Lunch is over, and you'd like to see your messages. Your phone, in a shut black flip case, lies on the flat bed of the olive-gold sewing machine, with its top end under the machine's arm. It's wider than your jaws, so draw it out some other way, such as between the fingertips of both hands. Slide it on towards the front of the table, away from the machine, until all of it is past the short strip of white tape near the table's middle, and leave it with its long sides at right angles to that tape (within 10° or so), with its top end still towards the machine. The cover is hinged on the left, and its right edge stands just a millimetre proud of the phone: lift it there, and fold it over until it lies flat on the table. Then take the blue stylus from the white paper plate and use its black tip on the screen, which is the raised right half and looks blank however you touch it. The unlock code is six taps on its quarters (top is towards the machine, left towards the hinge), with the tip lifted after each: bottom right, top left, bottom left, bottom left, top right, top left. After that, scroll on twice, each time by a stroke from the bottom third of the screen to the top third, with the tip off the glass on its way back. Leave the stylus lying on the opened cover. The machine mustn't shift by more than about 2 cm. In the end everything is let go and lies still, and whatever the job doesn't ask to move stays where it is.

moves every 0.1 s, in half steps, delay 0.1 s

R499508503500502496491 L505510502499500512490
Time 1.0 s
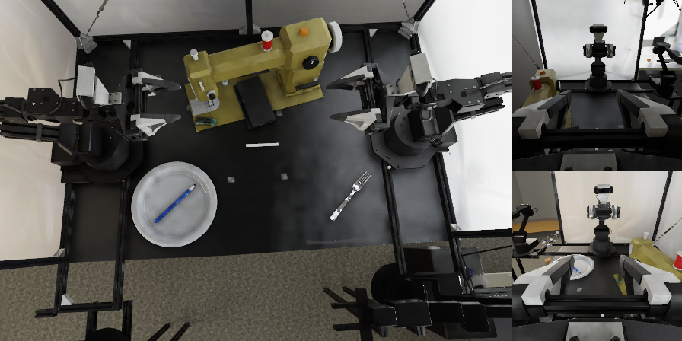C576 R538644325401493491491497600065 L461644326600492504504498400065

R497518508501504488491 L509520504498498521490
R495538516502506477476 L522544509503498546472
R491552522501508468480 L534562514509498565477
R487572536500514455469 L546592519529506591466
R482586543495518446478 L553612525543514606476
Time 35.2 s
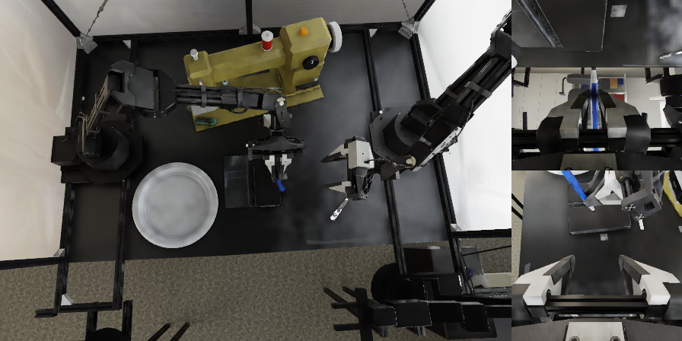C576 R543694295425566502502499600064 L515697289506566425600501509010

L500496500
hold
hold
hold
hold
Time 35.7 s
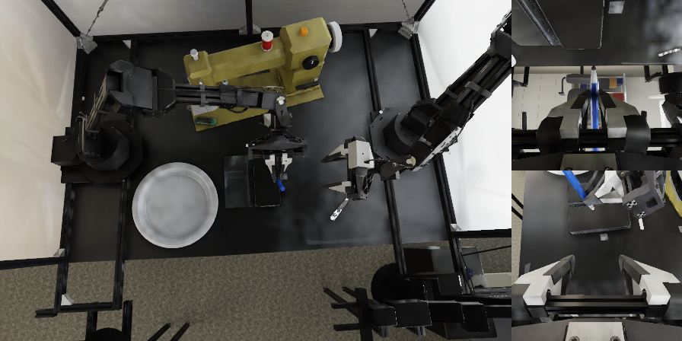C576 R543694295425566502502499600064 L515696289507566425600500509010

L497506486
L495514469
L491534448
L488550432
L487554439
L488552459
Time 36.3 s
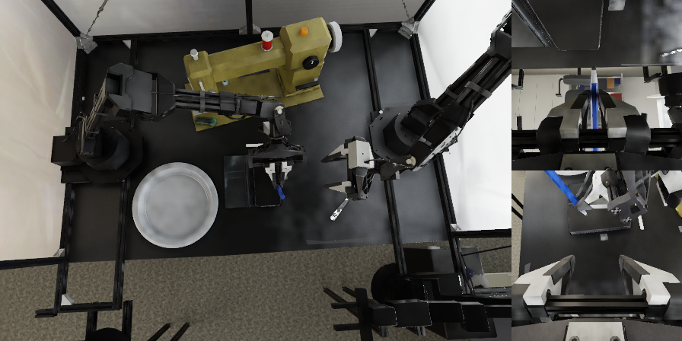C576 R543694295425566502502499600064 L515700283510566425599497510010

L489544479499502507491
L488538490499502507491
L489528492499502507491
L491528491499502507491
L492526493499500507491
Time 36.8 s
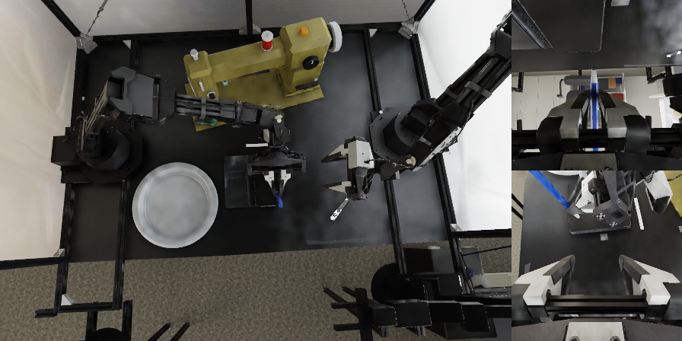C576 R543694295425566502502499600064 L515702280509565425599497509010

L489526492499500507491
L493518495
L494514496
L498506496
L497504495
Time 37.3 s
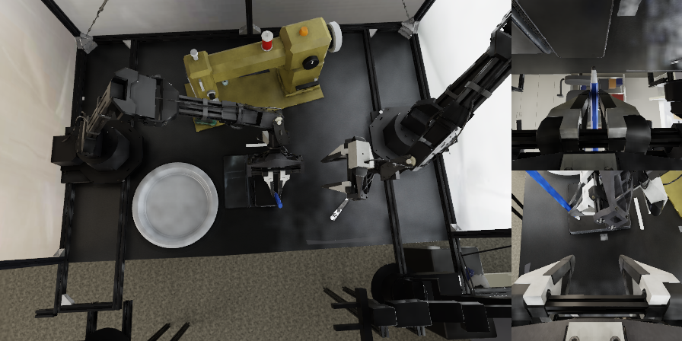C576 R543694295425566502502499600064 L514705280508565425600499510010

L498502496
L498502496
hold
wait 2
L500510500
L498520501
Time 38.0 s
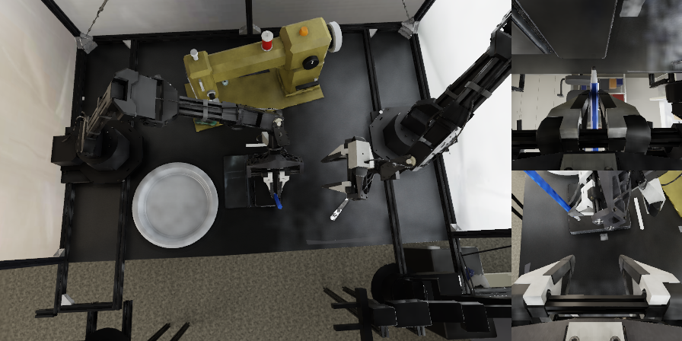C576 R543694295425566502502499600064 L514706280507565425600500510010

L499530512
L498534519
L499536532
L499532541
L502522539
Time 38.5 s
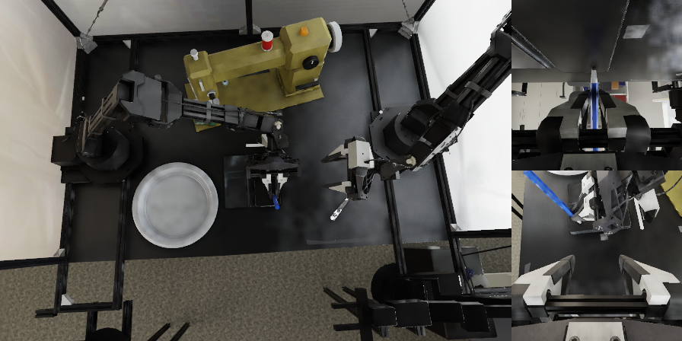C576 R543694295425566502502499600064 L513712280506565424600500507010

L502522539
L503484514
L503446489505496502491
L483442529504498500491
L464444570502500495491
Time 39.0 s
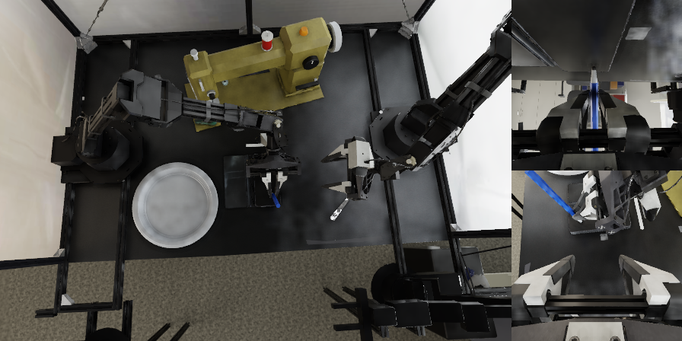C576 R543694295425566502502499600064 L512710281505565424600502509010

L453474596
L455500610
L473522588
L486532561
L495532543
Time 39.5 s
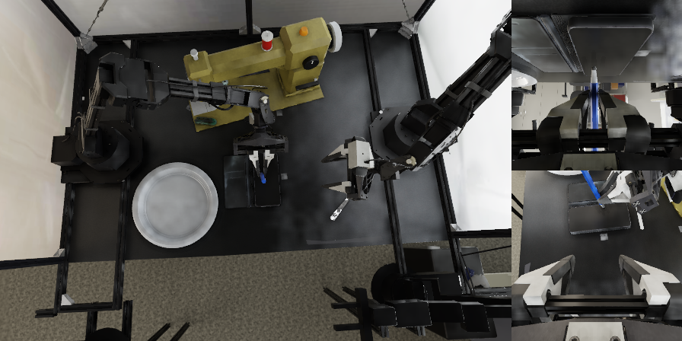C576 R543694295425566502502499600064 L504709297507565424600500509010

L499534541
L496528536
L498522535
L502484504
L502446472505498502491
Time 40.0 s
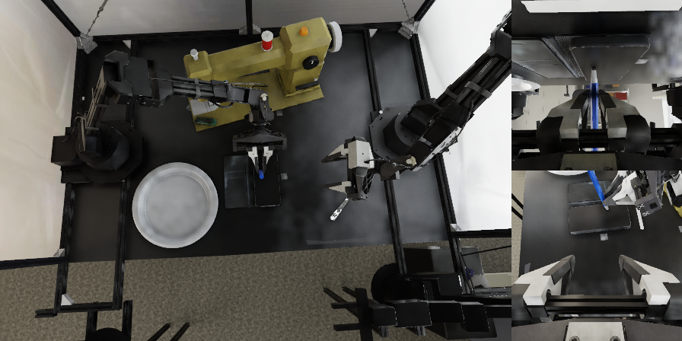C576 R543694295425566502502499600064 L503712299506563423600499508010

L506442436
L506448402
L504480390
L505502401
L504522455
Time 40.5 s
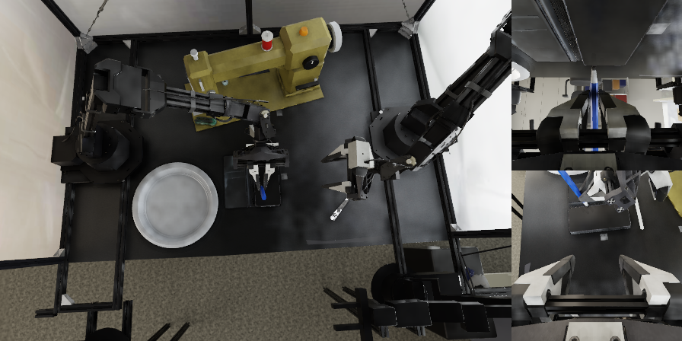C576 R543694295425566502502499600064 L504707283506566425600500508010

L502540504
L502544539
L501538551
L502524544
L500522536
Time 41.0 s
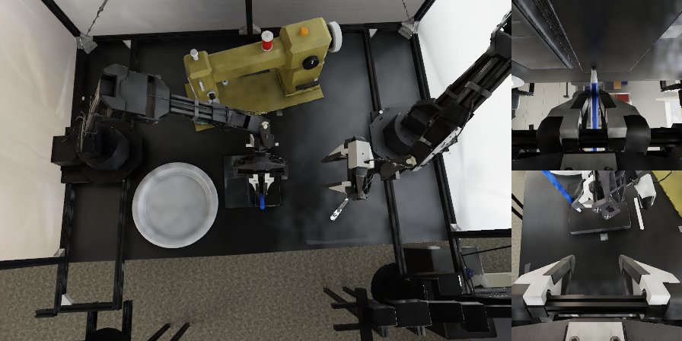C576 R543694295425566502502499600064 L504712280506565424600499506010

L505480509504494503491
L506438481504494503491
L504444482
L506460486502500495491
L505504506
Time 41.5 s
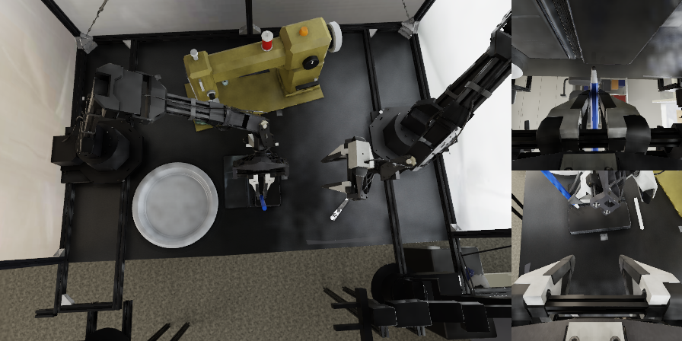C576 R543694295425566502502499600064 L504708279505565425600502509010

L507532528
L506540538
L502542548
L503526541
L503520537
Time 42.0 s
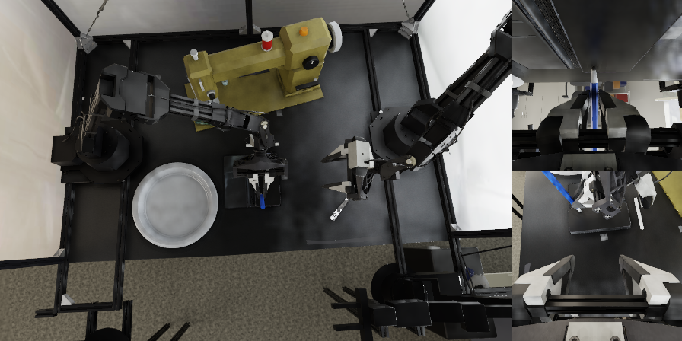C576 R543694295425566502502499600064 L504712280506565424600499507010

L503484510
L505446484
L525442527
L543446570502502495491
L551474600501500493491
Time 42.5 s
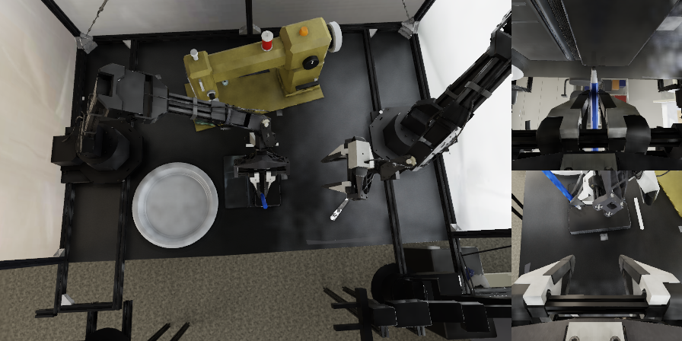C576 R543694295425566502502499600064 L505707281505565425600502508010

L551506618
L532532594
L515542564
L506542546
L506530542
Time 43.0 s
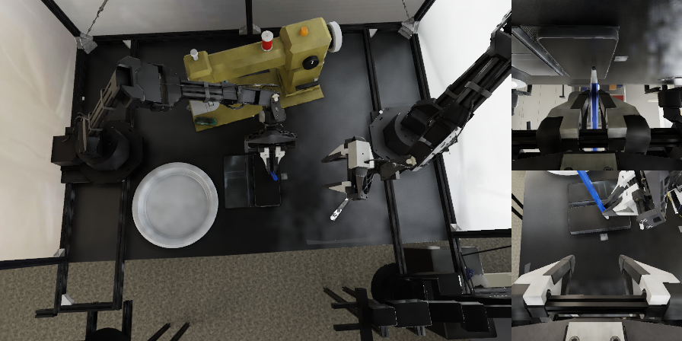C576 R543694295425566502502499600064 L511711298506565424600501509010

L508518537
L508520537
L505480511
L508436480504496500491
L471444483505496497491
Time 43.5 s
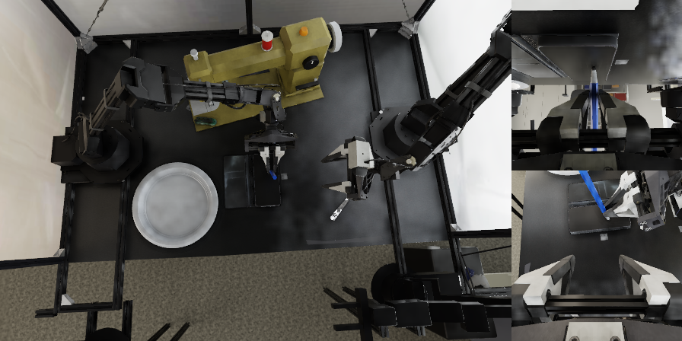C576 R543694295425566502502499600064 L511711299505564424600502508010

L436458485504500494491
L448504504
L477536525
L495540539
L499538550
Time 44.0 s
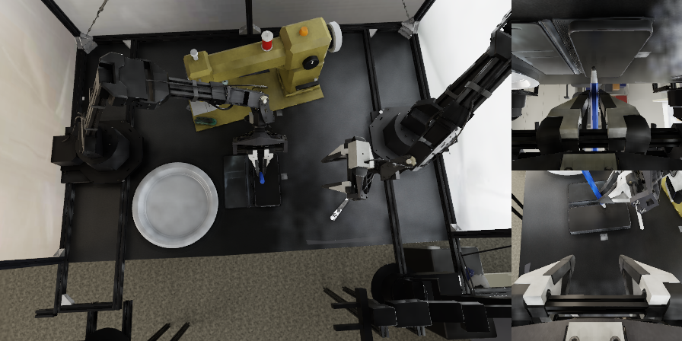C576 R543694295425566502502499600064 L503711297506566425600500507010

L499526541
L499522537
L503482505
L503444476
L515430434
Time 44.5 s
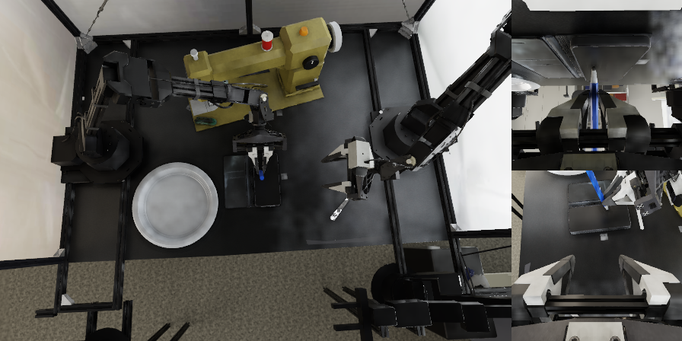C576 R543694295425566502502499600064 L503711299506565424600501509010

L526418397
L532450383501504493491
L536474387501502493491
L528504436499500494491
L518530477
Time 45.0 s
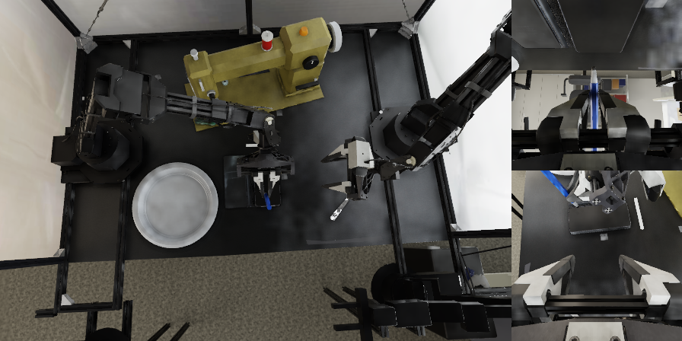C576 R543694295425566502502499600064 L507703278505566425600501508010

L513524503
L510508511
L510498511
L510498511
L507496510
L508496512
L507494510
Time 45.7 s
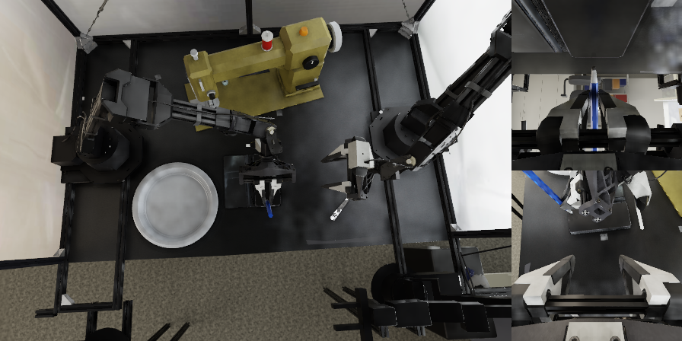C576 R543694295425566502502499600064 L508707275505565425600501508010

L506496508
L505496502
hold
hold
hold
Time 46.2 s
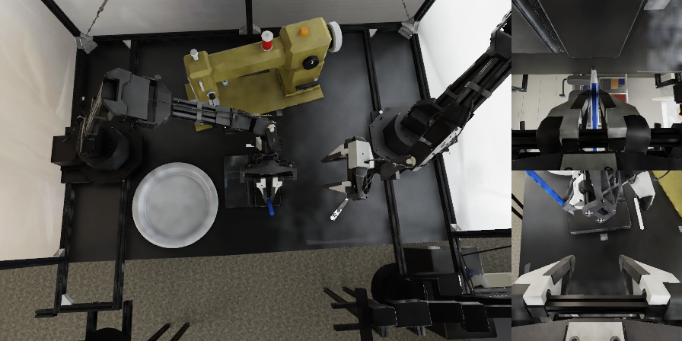C576 R543694295425566502502499600064 L509707276507565425600500509010

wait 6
L499516503
L499532507
L497542517
L496546527
L493538544
L492530554
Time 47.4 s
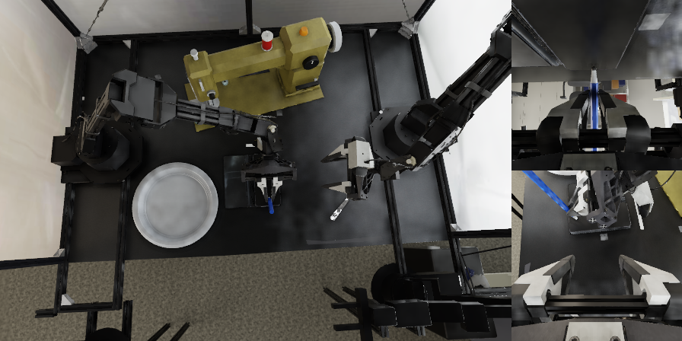C576 R543694295425566502502499600064 L510712278507565424600498508010

L489524566
L491522583503496505491
L491522597505494504491
L492522598505494504491
L494520602505496504491
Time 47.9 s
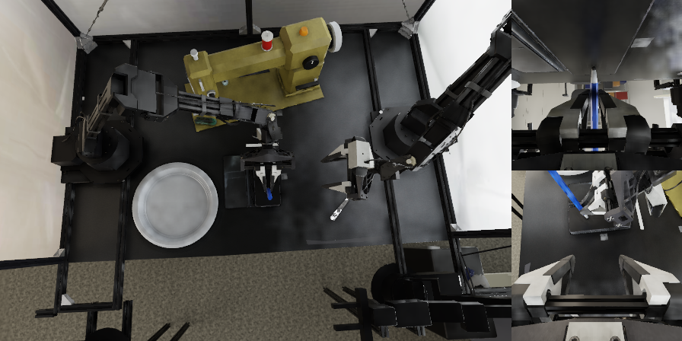C576 R543694295425566502502499600064 L509712286506563423600498507011

L491520606505496504491
L493520600505494504491
L492518594506494504491
L495518579505496502491
L494520564504496503491
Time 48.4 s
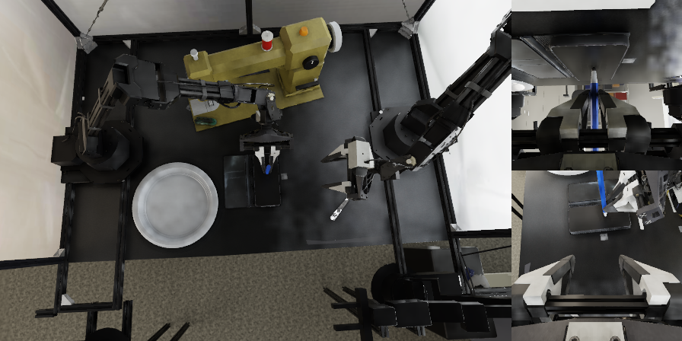C576 R543694295425566502502499600064 L508712300506564423600498507010

L493484548504496503491
L495450543505496504491
L497444513504496503491
L502446472
L503462418
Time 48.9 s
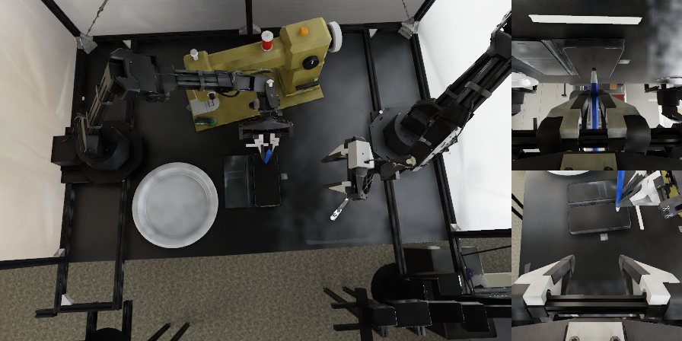C576 R543694295425566502502499600064 L508707307507565424600501510010

L502474377
L500488360
L499496361
L498508400
L498516438
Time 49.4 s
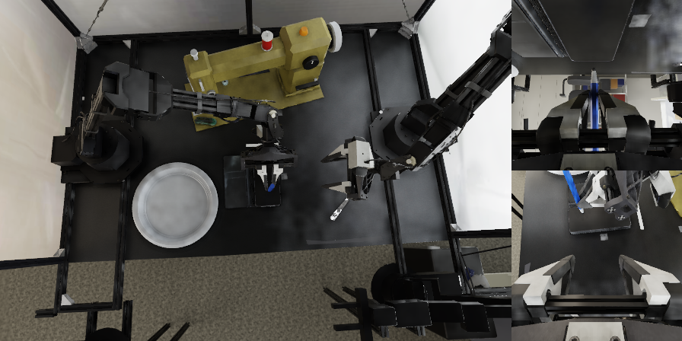C576 R543694295425566502502499600064 L510705282506565425600500508010

L495530478
L495542498
L491550509
L490550521
L491540539
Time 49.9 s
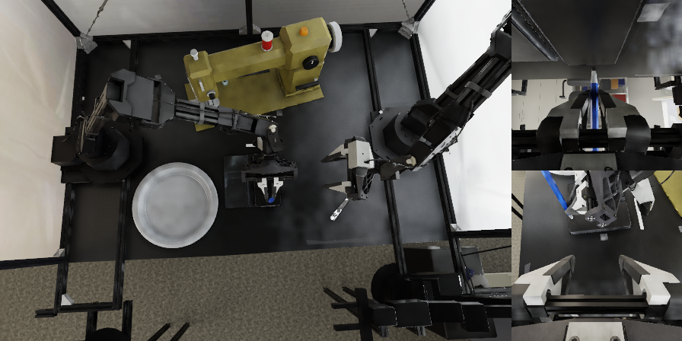C576 R543694295425566502502499600064 L510710277507565425600498508010

L491532552
L491526570
L490524586505496504491
L489524602505494504491
L490524604505494504491
